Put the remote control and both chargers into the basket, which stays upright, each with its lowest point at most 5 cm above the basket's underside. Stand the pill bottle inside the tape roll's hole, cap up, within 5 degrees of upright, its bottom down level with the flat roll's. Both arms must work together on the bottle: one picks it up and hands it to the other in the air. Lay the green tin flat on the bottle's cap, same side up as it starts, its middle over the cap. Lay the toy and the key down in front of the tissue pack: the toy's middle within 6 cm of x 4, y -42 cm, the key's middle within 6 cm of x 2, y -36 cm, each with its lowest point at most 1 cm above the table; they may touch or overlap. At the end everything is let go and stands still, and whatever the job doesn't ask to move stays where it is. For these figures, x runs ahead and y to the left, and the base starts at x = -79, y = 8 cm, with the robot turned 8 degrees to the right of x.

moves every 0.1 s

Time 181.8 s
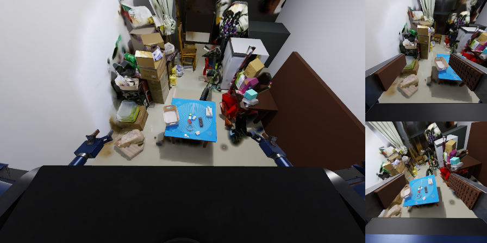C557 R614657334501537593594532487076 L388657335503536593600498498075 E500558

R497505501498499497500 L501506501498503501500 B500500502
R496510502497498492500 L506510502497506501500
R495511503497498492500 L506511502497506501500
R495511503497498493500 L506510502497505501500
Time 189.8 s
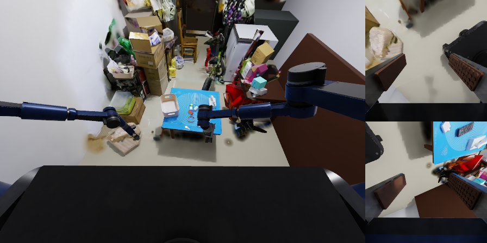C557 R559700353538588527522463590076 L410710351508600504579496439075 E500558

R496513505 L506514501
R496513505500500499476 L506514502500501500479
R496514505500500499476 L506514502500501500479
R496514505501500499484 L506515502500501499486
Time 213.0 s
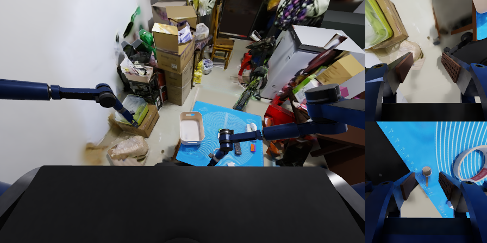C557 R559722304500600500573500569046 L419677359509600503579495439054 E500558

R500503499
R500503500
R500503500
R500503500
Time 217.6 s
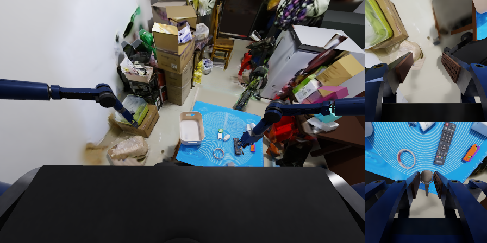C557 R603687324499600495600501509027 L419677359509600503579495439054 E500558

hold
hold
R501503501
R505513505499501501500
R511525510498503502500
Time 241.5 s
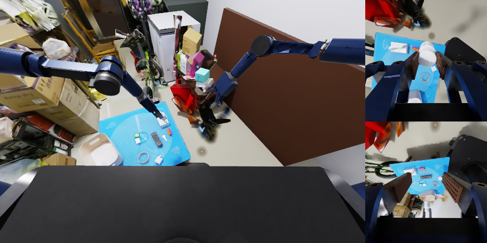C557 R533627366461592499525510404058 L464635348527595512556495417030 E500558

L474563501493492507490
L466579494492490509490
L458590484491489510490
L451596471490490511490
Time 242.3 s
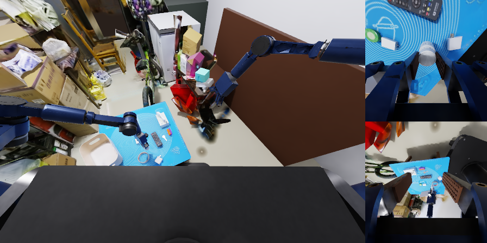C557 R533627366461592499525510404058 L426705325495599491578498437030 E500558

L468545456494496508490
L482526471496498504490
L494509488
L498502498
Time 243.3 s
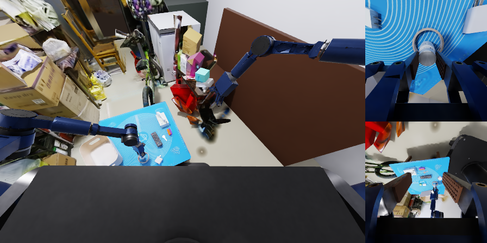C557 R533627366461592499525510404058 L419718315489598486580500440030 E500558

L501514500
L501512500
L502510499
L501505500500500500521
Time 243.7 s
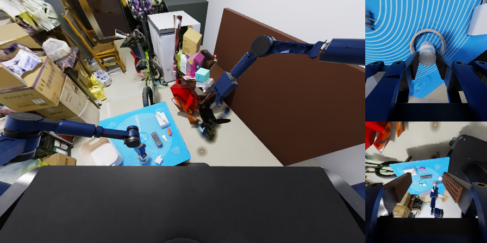C557 R533627366461592499525510404058 L419723315489598486580500440031 E500558

L500501500500500500521
L500500500500500500518
L500500500500500500505
hold
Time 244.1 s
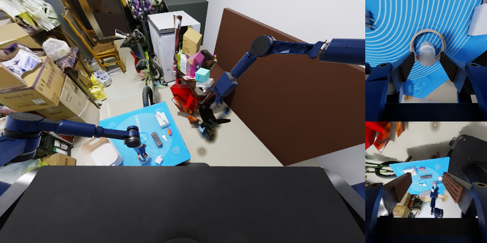C557 R533627366461592499525510404058 L419723315489598486580500440049 E500558

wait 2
L501486500
L500473500
L500476501500500500521
L499482501500500500521
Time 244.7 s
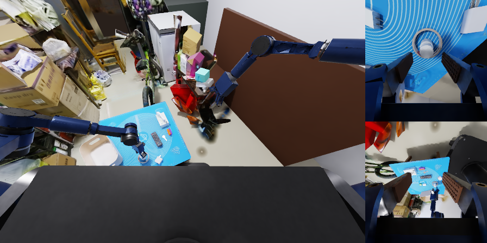C557 R533627366461592499525510404058 L419714315489598486580500440060 E500558

L500490501500500500515
L500498501
hold
hold
L501501502501499500500
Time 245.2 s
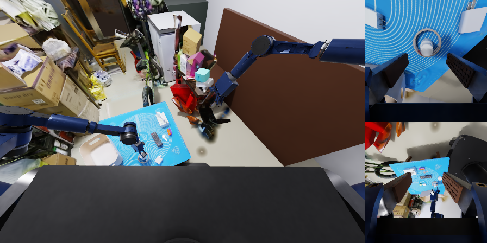C557 R533627366461592499525510404058 L419713315489598486580500440069 E500558

L504503507502494500500
L508505514502487501500
L511507520503481501500
L515509526504477501500
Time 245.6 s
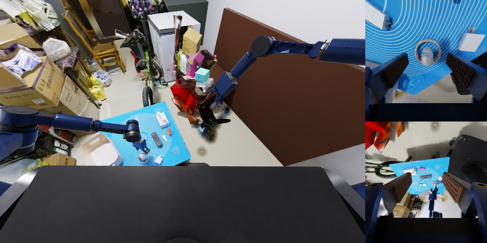C557 R533627366461592499525510404058 L423715322491599488592504461069 E500558

L517509530505474501500
L520508533506472500500
L521507534505471500500
L521506535505470500500
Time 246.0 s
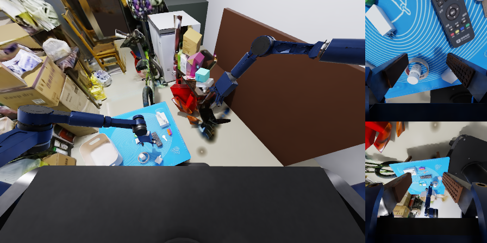C557 R533627366461592499525510404058 L431719337495600493600506506069 E500558

L522504534505471499500
L520502530504473498500
L518501527504476498500
L515500523504480499500
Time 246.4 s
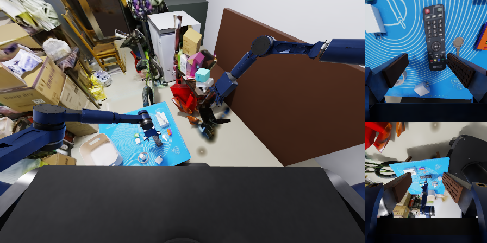C557 R533627366461592499525510404058 L439720350499600498589502546069 E500558

L511500517502486499500
L507500510501493499500
L503500504501497500500
L501500500
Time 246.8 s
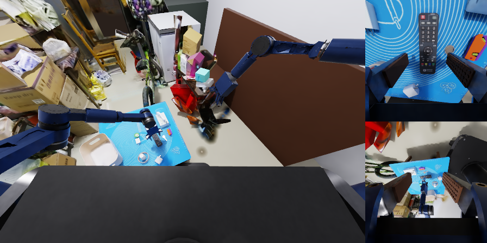C557 R533627366461592499525510404058 L441720353500600500584500555069 E500558

hold
hold
hold
L500506499
L500512499
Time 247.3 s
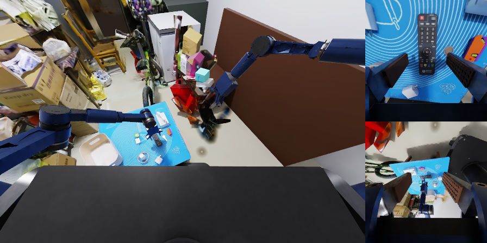C557 R533627366461592499525510404058 L441721354500600500584500555069 E500558

L501514499
L501514499500501500500
L501509498
L501509498
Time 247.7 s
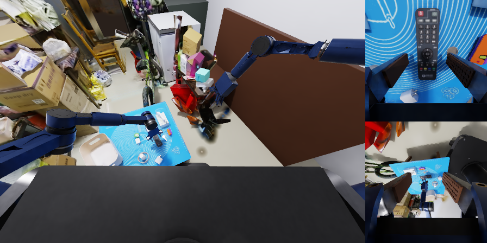C557 R533627366461592499525510404058 L442726354499600501584500554069 E500558

L500512500
L501514499
L501514499
L501514499
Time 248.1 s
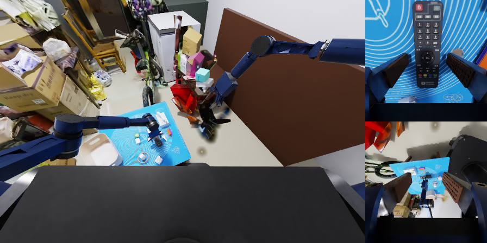C557 R533627366461592499525510404058 L441732354499600501584500554069 E500558

L501512499
L502506498499500500460
L501501499500500500460
L501500500500500500460
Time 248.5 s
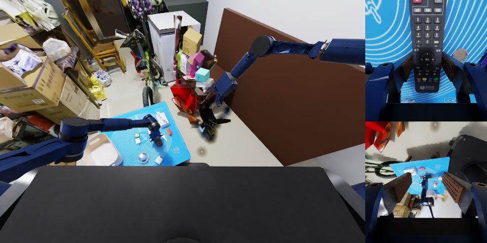C557 R533627365461592499525510404058 L442734354500600500584500554047 E500558

L499499501500500500460
L500499501500500500460
L500500500500500500460
L500479500
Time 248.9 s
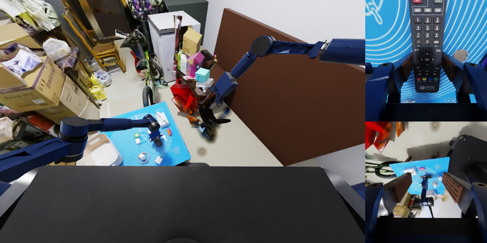C557 R533627365461592499525510404058 L442733353500600500584500555047 E500558

L499458500
L486452499500493499490
L474452495500485498490
L461459492500489500490
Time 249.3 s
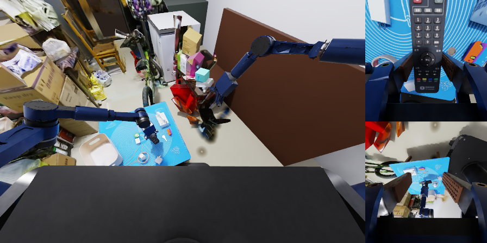C557 R533627365461592499525510404058 L435714350501600499576500565047 E500558

L453467489501494502490
L452470488501497501490
L453470486
L452470486
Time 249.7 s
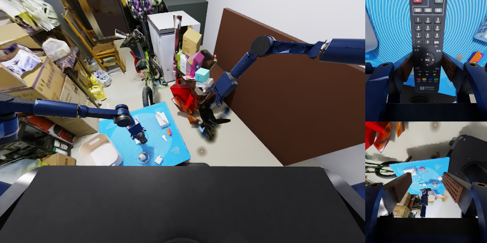C557 R533627365461592499525510404058 L416700345500600500573500568047 E500558

L452470487
L453470487
L453470487
L472483493
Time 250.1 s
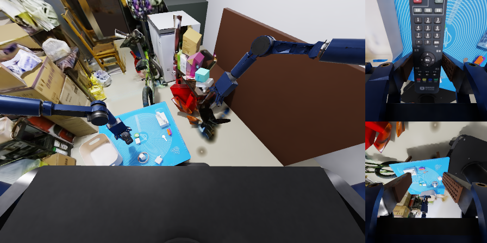C557 R533627366461592499525510404058 L397688339500600500573500568047 E500558

L492496499
hold
hold
hold
L490505495499500499490
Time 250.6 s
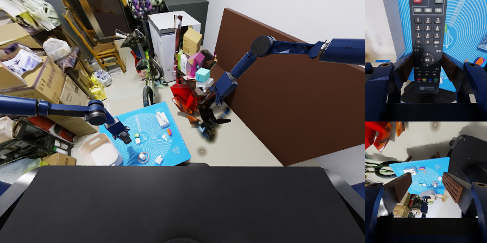C557 R533627365461592499525510404058 L395688339500600500574500568047 E500558

L462518484498499498490
L428530470497498498490
L402530460
L390522457501499502490
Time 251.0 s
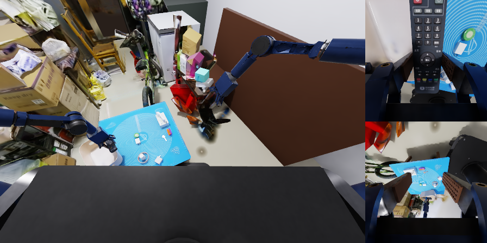C557 R533627365461592499525510404058 L364699326504600498574498568047 E500558

L400511461502500504490
L432503471501500504490
L473499489
L493500497
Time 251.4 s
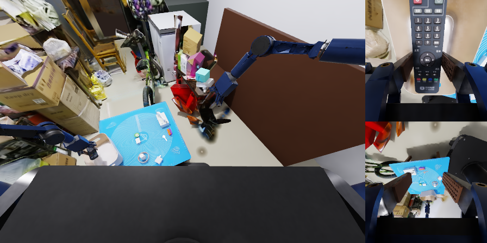C557 R533627365461592499525510404058 L340700317499600500573500568047 E500558

hold
hold
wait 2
L499506500
L498523502
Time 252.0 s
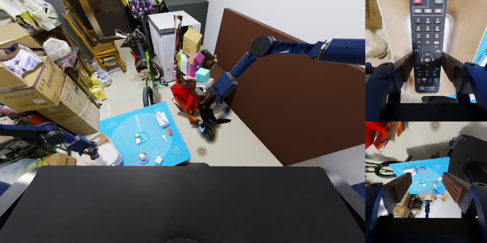C557 R533627365461592499525510404058 L340703317500600501574500568047 E500558

L498542503
L501554500
L504556497
L506548494
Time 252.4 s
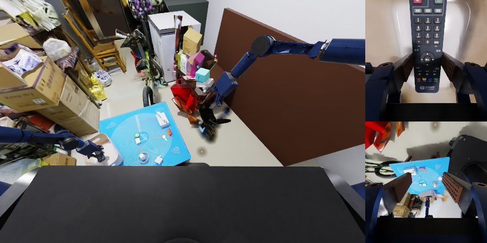C557 R533627365461592499525510404058 L340724318499600501574500568047 E500558

L505530494
L503511497
L501502499
hold
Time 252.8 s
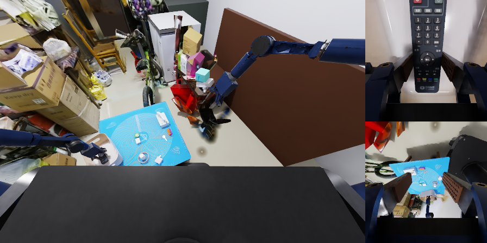C557 R533627365461592499525510404058 L341730317500600500574500567047 E500558

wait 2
L500506500
L500512499
L501508499
L501502499499500500514
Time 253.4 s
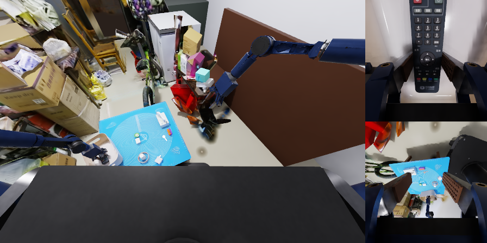C557 R533627365461592499525510404058 L341733316500600500574500568047 E500558

L500500500500500500511
L500500501500500500510
hold
hold
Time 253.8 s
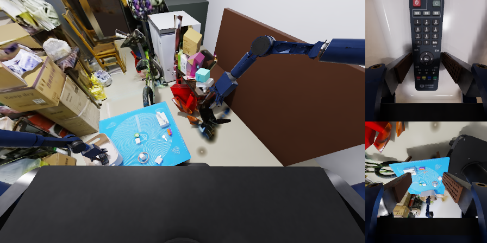C557 R533627365461592499525510404058 L341733316500600500574500568056 E500558

hold
hold
L501480500
L500460500
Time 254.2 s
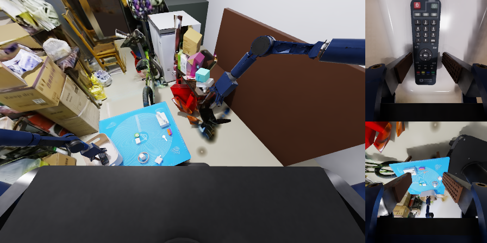C557 R533627365461592499525510404058 L341727316500600500573500568056 E500558

L497452502
L498452501
L497453502
L497453502
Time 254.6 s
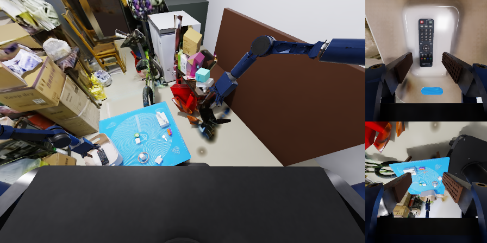C557 R533627365461592499525510404058 L341707316500600500574501568056 E500558

L511453500498507498500
L524452500496514497500
L536459501496515497500
L545467500496515497500
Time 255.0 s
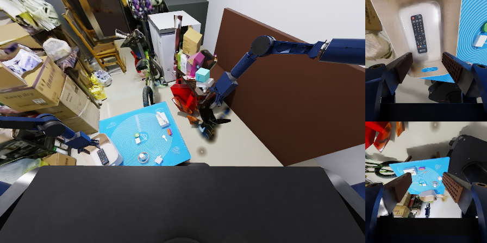C557 R533627365461592499525510404058 L353688315503600493586501552056 E500558

L548470500497516497500
L548470500498517497500
L549470499499517498515
L548470499499517498515
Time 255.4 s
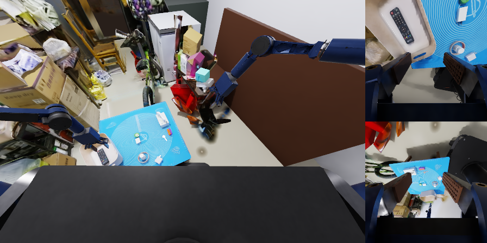C557 R533627365461592499525510404058 L374675313504599488596500528064 E500558

L528483501499510498510
L507496502
hold
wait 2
L501503501
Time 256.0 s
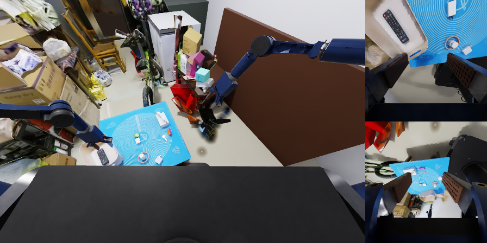C557 R533627365461592499525510404058 L379673314504599487597499523070 E500558

L504508503500503501500
L509516505500507501500
L515524507500509501500
L521530508500512501500
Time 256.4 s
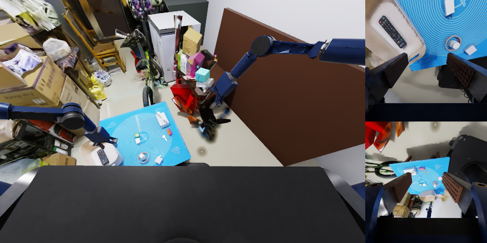C557 R533627365461592499525510404058 L383681317501599487599500512070 E500558

L529535508500514501500
L536539507501515501500
L545541504501516500500
L551541500501517499500
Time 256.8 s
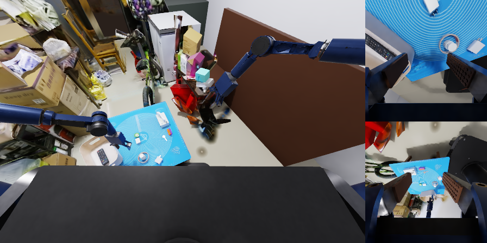C557 R533627365461592499525510404058 L399697320497599490599502488070 E500558

L558540497502517499500
L564537493503516499500
L566532489503515498500
L566527486502514497500
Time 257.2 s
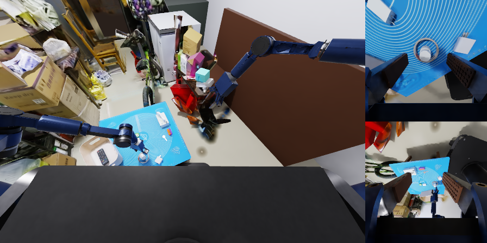C557 R533627365461592499525510404058 L425712318497600495594501465070 E500558

L563521484502513497500
L556516484503511498500
L548511485503509498500
L536507488502506498500
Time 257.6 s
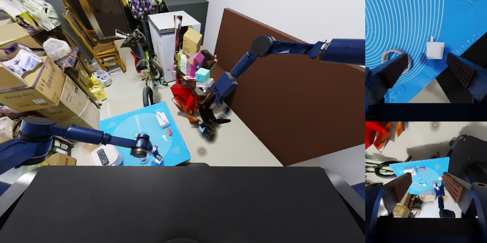C557 R533627365461592499525510404058 L448719312499600500587500451070 E500558

L521503492500503499500
L508501496
hold
hold
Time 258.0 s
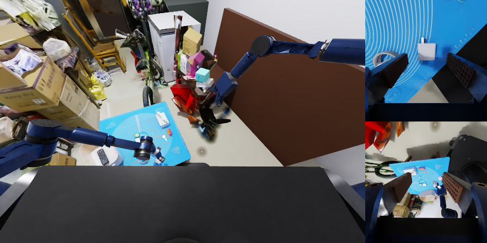C557 R533627365461592499525510404058 L451720311500600500586500450070 E500558

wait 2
L500506500
L500512499
L500514499
L500514499
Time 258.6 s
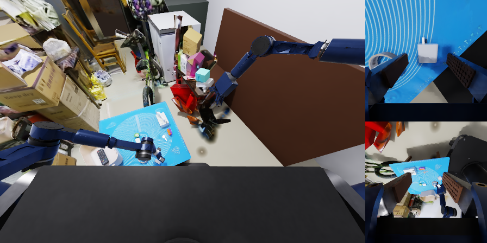C557 R533627365461592499525510404058 L450724311499600500586500450070 E500558

L500509499
L500509499
L501512499
L500513499
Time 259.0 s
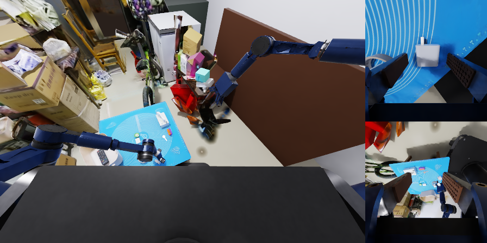C557 R533627365461592499525510404058 L451729311499600500586500450070 E500558

L500514499
L500514499
L500512499
L500506500500500500460
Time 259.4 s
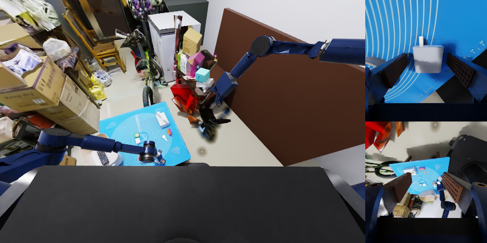C557 R533627365461592499525510404058 L450734311499600500586500450065 E500558

L500501500500500500460
L500500500500500500460
L500500500500500500460
L500500500500500500460
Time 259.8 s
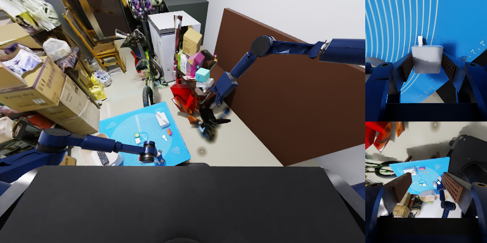C557 R533627365461592499525510404058 L451734311499600500586500450047 E500558

L500500500500500500460
L500479500
L500458500
L489452504498494496490
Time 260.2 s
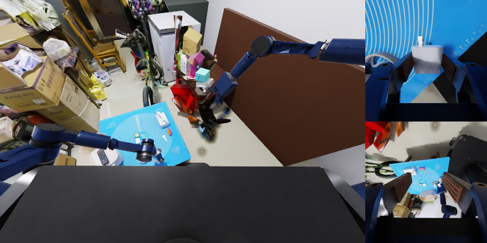C557 R533627365461592499525510404058 L450723310501600498587499451047 E500558

L475453509496488494490
L460460514505488496490
L452468517513489497490
L450471512512492500490
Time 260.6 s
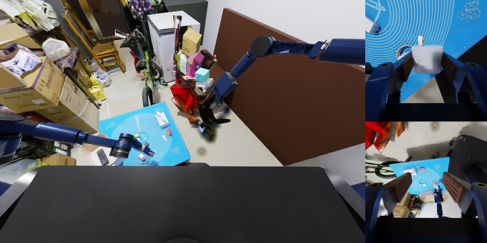C557 R533627365461592499525510404058 L434706316507599509594497467047 E500558

L450472512511494502490
L451472512506497501490
L451471511
L451470514
